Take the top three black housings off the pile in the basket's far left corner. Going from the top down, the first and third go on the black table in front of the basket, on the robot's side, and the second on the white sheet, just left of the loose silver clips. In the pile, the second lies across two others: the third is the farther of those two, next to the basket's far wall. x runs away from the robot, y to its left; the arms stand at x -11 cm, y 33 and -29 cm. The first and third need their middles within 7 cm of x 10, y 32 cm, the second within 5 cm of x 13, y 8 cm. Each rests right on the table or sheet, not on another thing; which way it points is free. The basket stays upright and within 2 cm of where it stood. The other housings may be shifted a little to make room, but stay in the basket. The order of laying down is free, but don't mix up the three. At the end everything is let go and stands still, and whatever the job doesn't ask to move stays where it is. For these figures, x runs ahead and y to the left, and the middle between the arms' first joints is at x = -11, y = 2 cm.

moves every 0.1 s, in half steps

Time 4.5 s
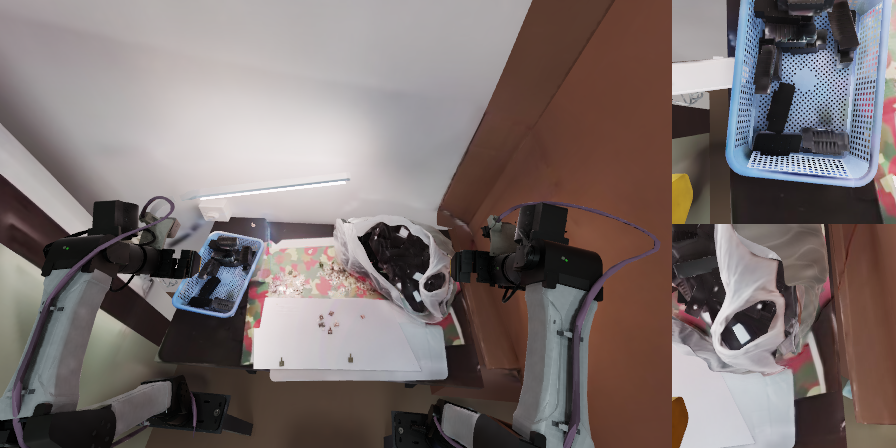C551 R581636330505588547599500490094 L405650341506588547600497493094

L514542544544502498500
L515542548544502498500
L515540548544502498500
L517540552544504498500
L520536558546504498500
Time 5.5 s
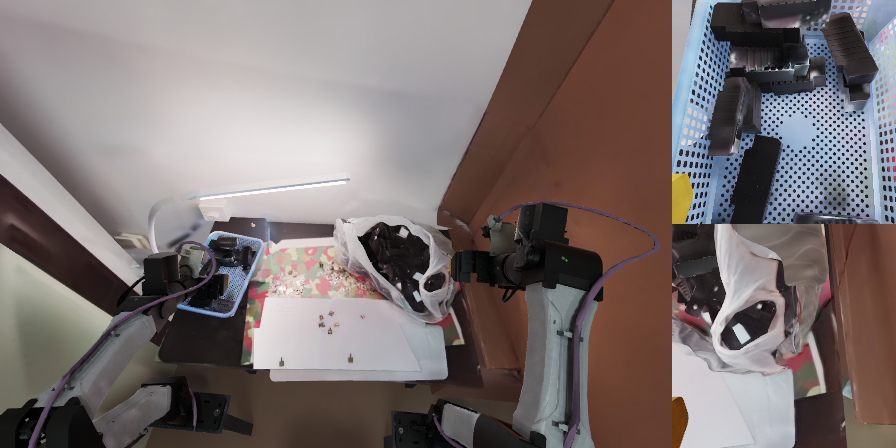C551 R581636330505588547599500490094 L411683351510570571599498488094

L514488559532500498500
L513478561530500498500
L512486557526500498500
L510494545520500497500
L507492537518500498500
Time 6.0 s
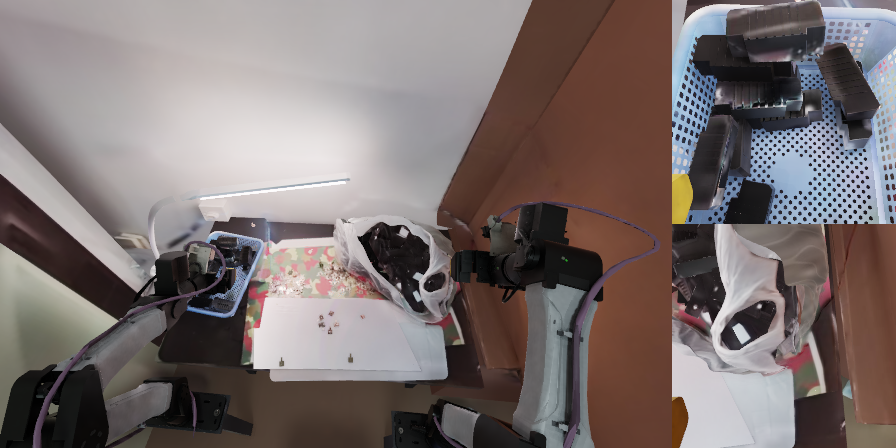C551 R581636330505588547599500490094 L413686358511563577599499487094

L507486533516500498500
L508488529516500498500
L508492527514500498500
L508494527512500498500
L507494523512500498500
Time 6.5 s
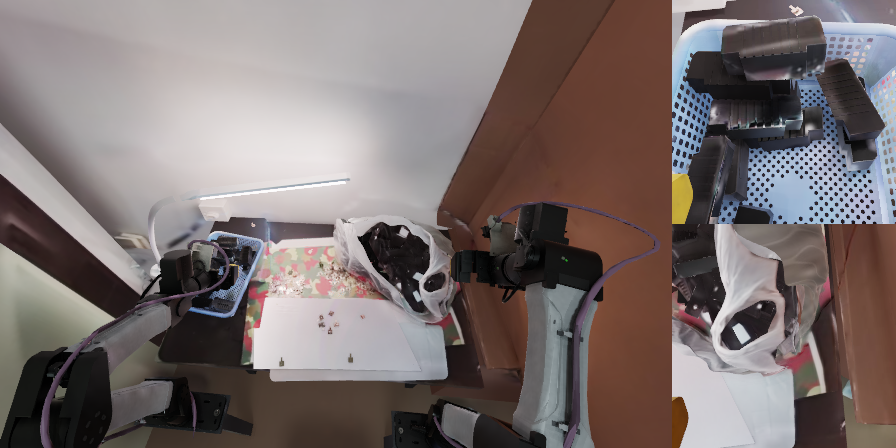C551 R581636330505588547599500490094 L414687362512560579599499486094

L507490519510500499500
L504486514510500501500
L504486512508500499500
L503486510508500499500
L503488510508500499500
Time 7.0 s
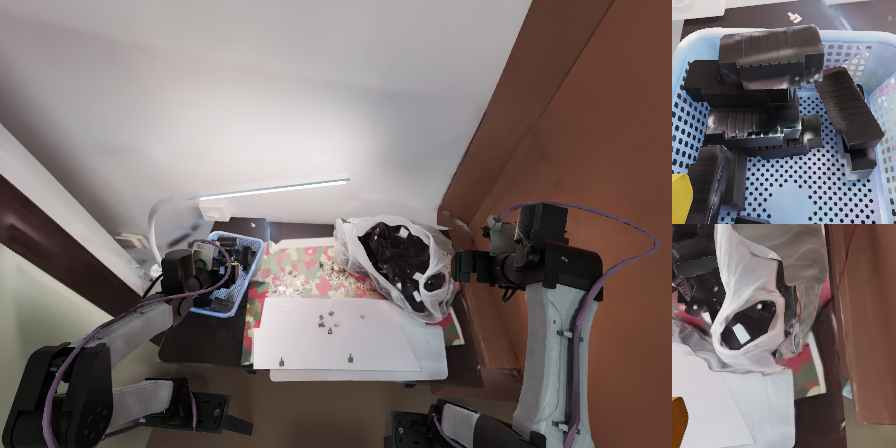C551 R581636330505588547599500490094 L415686363512558580599499486094

L501490508506500499500
L501494506
hold
hold
hold
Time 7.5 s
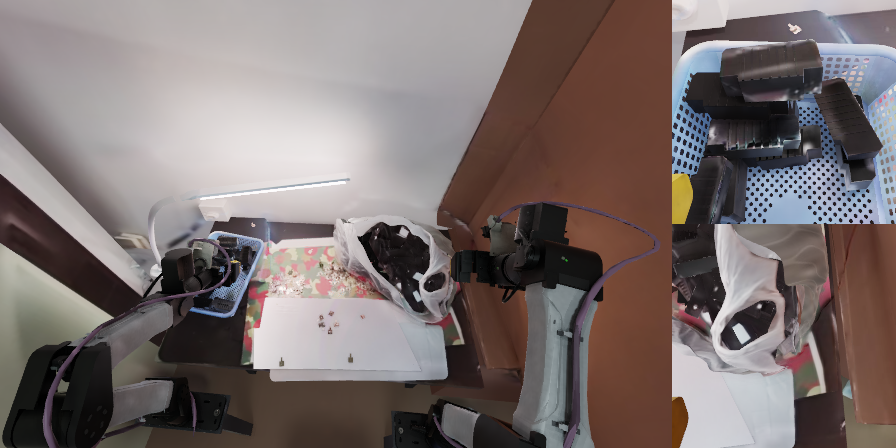C551 R581636330505588547599500490094 L415685364512556582599499486094

hold
L499502518
L497502539
L495500567498500500500
L494484586
L491472582506500501500
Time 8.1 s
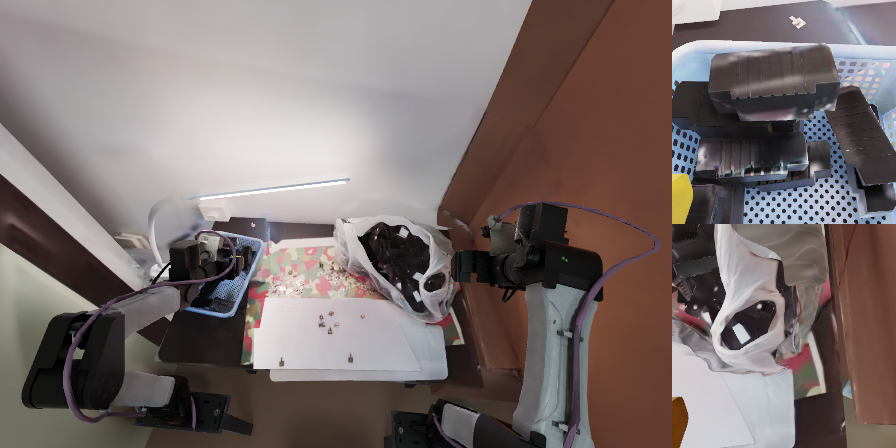C551 R581636330505588547599500490094 L415690371512560579599498486094

L493478568506502501500
L495488553
L494494545
L495494537
L495490535
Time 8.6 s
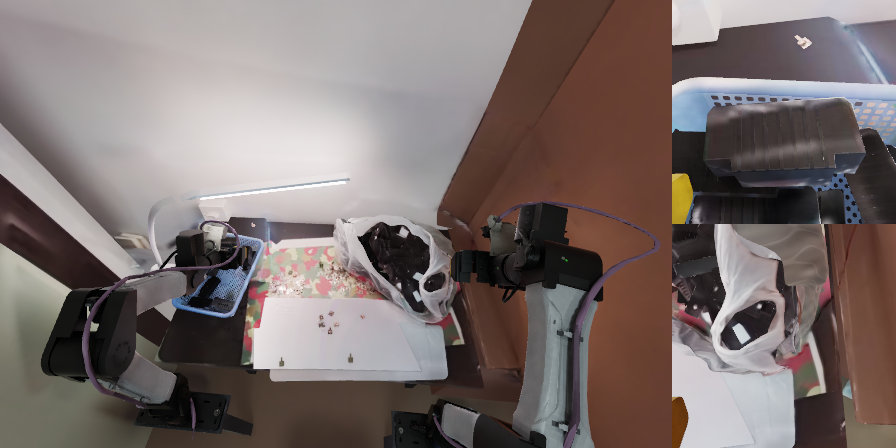C551 R581636330505588547599500490094 L415691380512561579599498486094

L495486533
L495486533504502501500
L494488531
L494490531
L493492525
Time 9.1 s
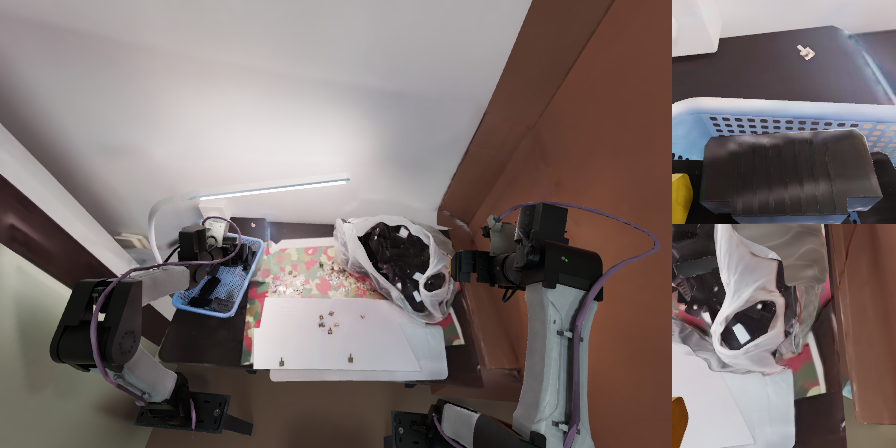C551 R581636330505588547599500490094 L415691384512561579599498486094

L495490519
L494486517
L494484515
L494484515
L494484515
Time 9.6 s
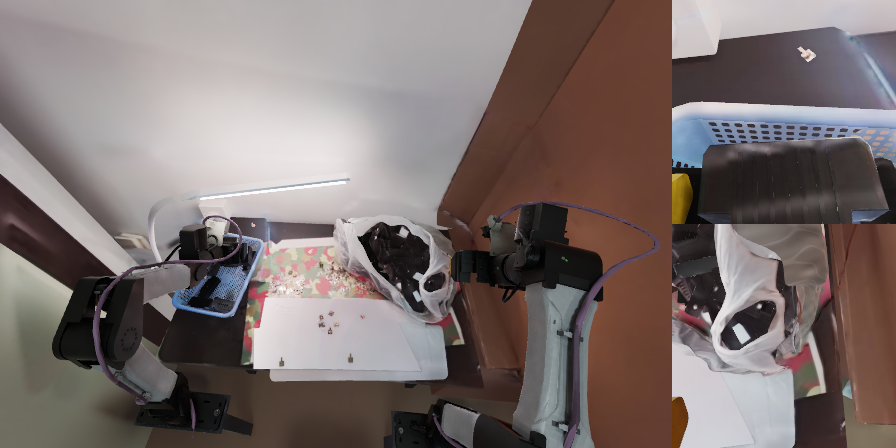C551 R581636330505588547599500490094 L415691385512560579599498486094

L493488511
L495496505
L498500500
hold
hold
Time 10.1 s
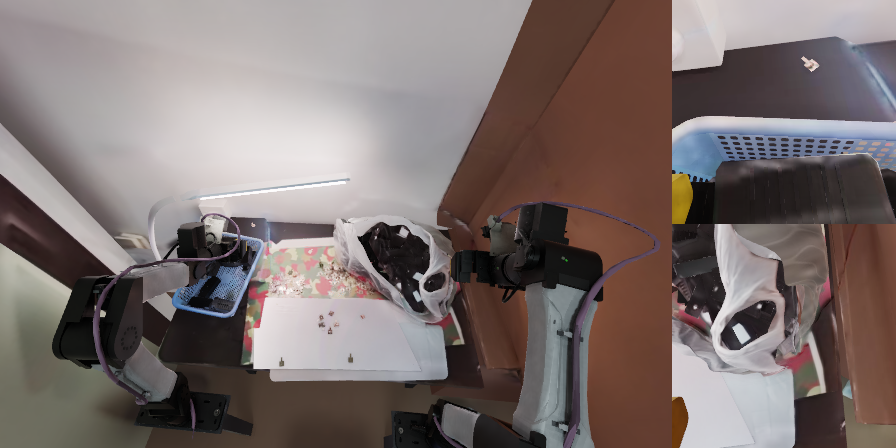C551 R581636330505588547599500490094 L414690386513559580599499485094

hold
hold
L500500500500500500492
L500500500498500500492
L500500500498500500484
L500502500498500500484
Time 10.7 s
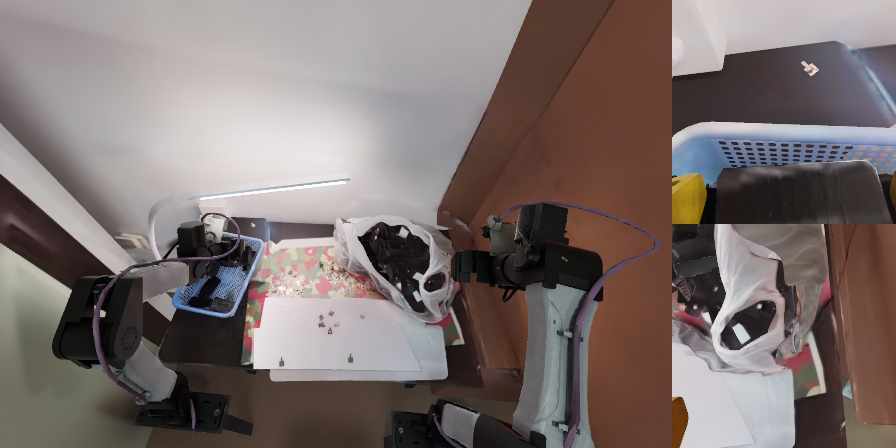C551 R581636330505588547599500490094 L414689387513559580599499485079

L499506496498500498484
L501508494498500498484
L501508494498500500485
L501508496498498500492
L499508496498498500492
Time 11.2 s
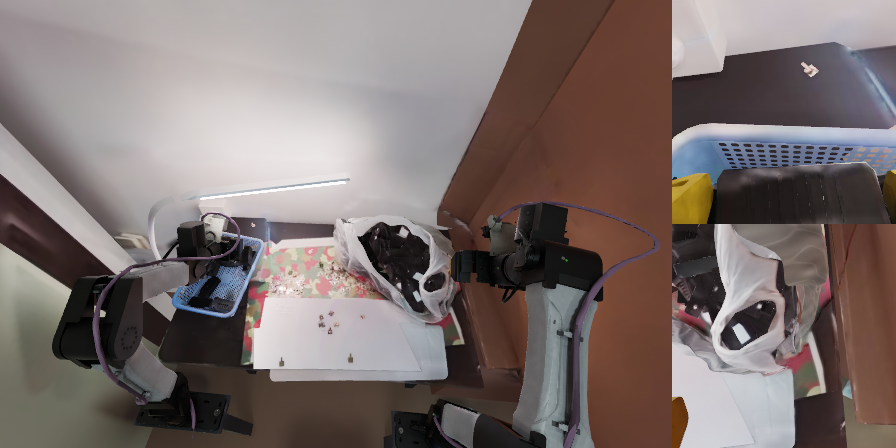C551 R581636330505588547599500490094 L414689387513558580599499485075

L499488496502498500492
L500470498508498499490
L500452500514500500490
L501434504520500499490
L501436504518500499490
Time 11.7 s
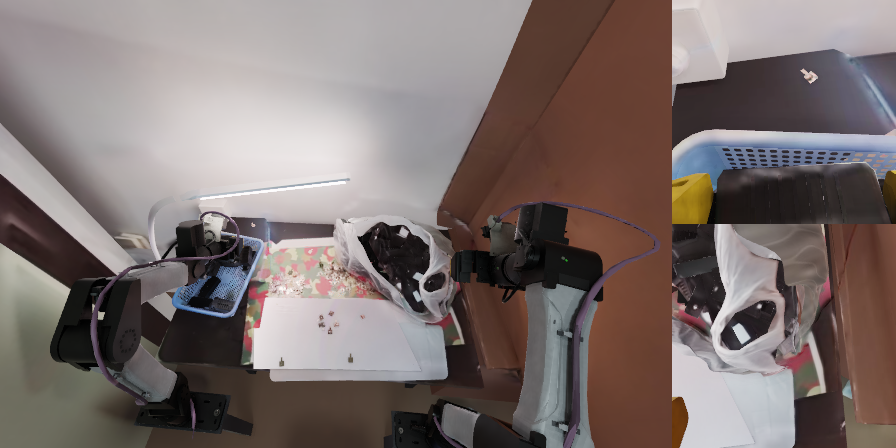C551 R581636330505588547599500490094 L414686387513557581599499485075

L501448504516498500490
L500464502512498500490
L500468502510500501490
L500468502510500501490
L500470502510500501490
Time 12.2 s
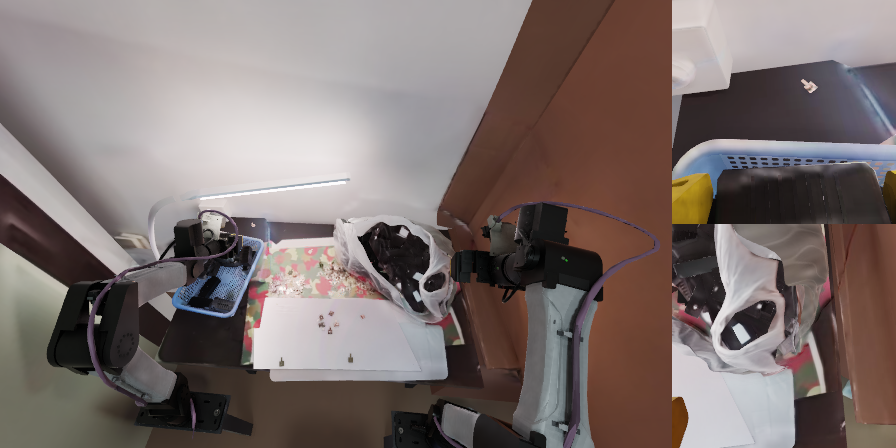C551 R581636330505588547599500490094 L414684387513555583599500485075

L500472502510498499490
L500480502508498499490
L500490502
hold
hold
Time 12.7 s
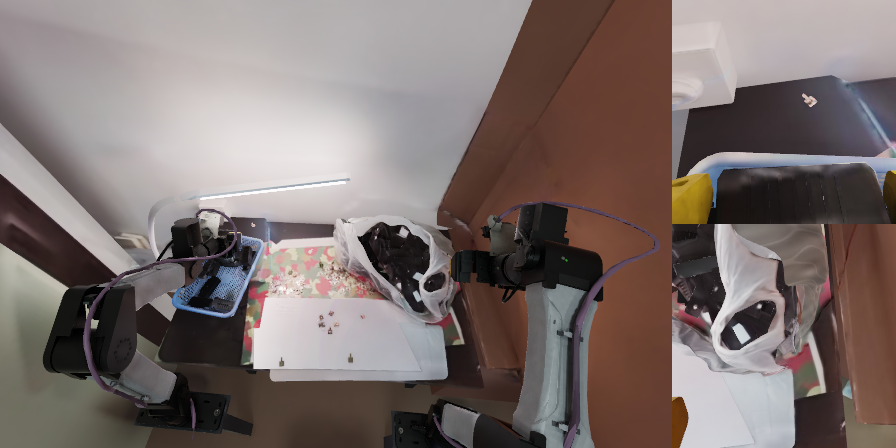C551 R581636330505588547599500490094 L414681388513551585599500485075

hold
L498500474500494500490
L497500448500488498490
L495498424498480498490
L499490417500478498490
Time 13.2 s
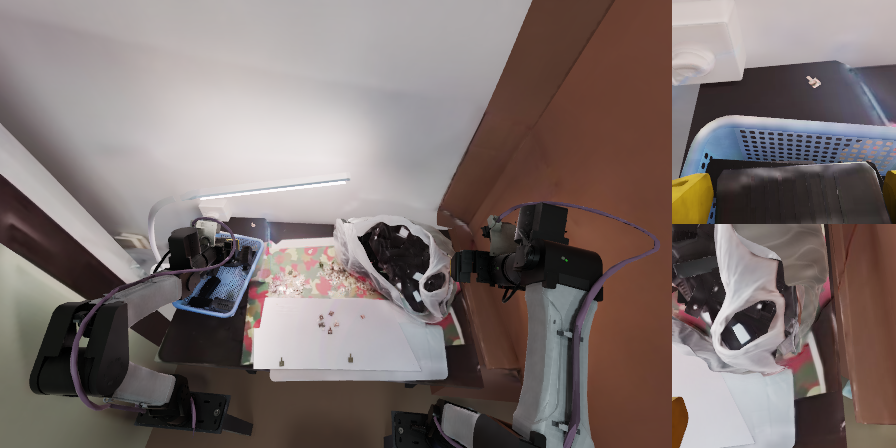C551 R581636330505588547599500490094 L414680379508551586600499491075

L499492419500476498490
L498502413494470499490
L497512409488466500490
L497516408486464498490
L491520404482460499490
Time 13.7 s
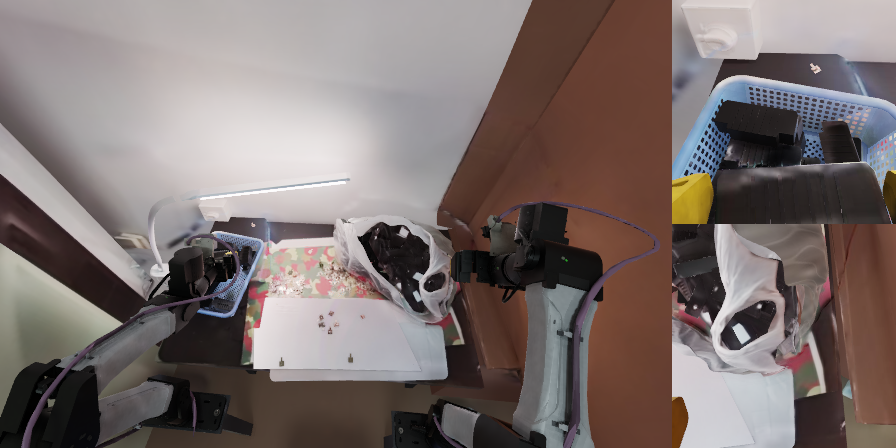C551 R581636330505588547599500490094 L417676363496548588600497506075

L488524403480458501490
L486528401476456501490
L486532397476456503490
L481536392474454504490
L476534402477458505490
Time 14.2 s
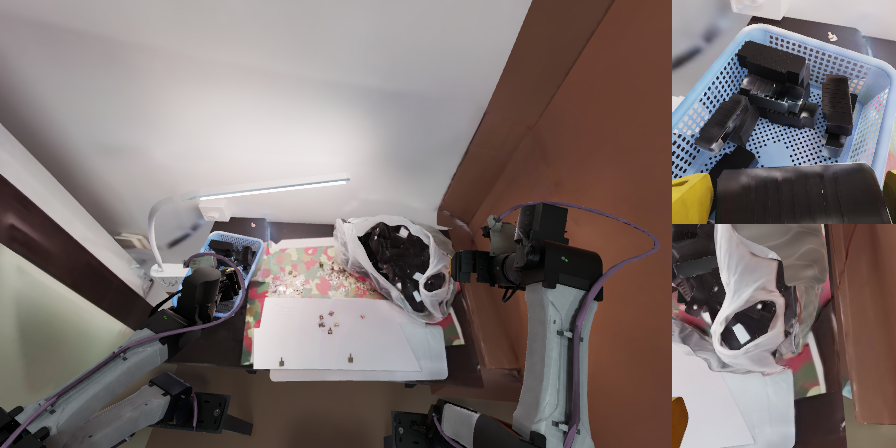C551 R581636330505588547599500490094 L421676346483554583597494524075

L474532403481460507490
L476526402485460508490
L478514426489468510490
L476510429493470511490
L476506429495470511490
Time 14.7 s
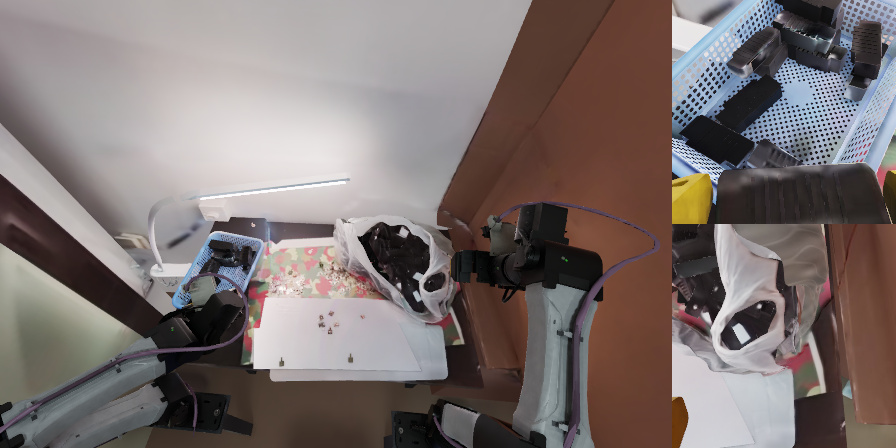C551 R581636330505588547599500490094 L422680333473559576593494537075

L480504442496478513490
L476502445496478515490
L472500447498476514490
L478498446498480516490
L476494461500484516490
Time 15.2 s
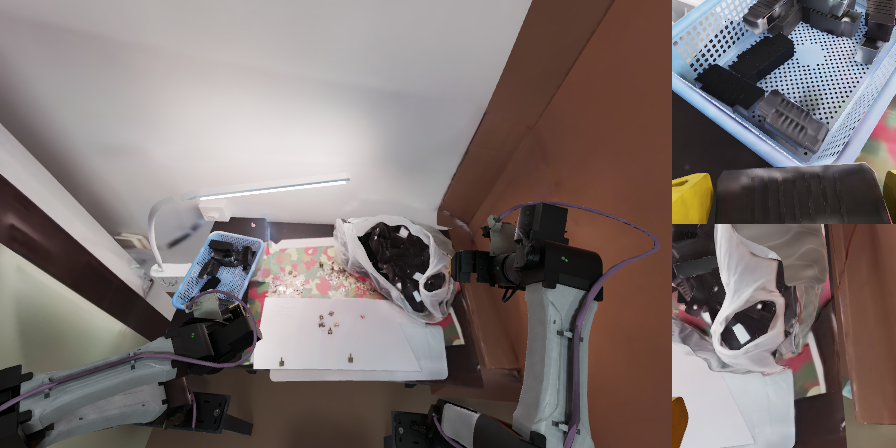C551 R581636330505588547599500490094 L425684322468561572589494544075

L469490468502484516490
L472486472502486516490
L476486471501490518490
L476486475501490520490
L477486477499492520490
